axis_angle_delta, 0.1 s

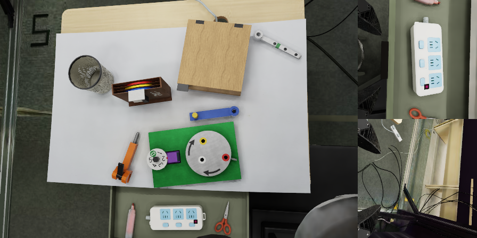R 486 -335 195, 79 22 -57, 27 -96 0, 92. L -179 370 -53, 42 0 -91, 2 -100 0, 90. Camera 147 216 865, 10 17 -98, 3 -99 -17

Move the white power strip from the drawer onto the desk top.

left position: -0.2 0.0 4.5; rotation: 0.32 -0.81 -0.50 0.3; gripper: 9.0
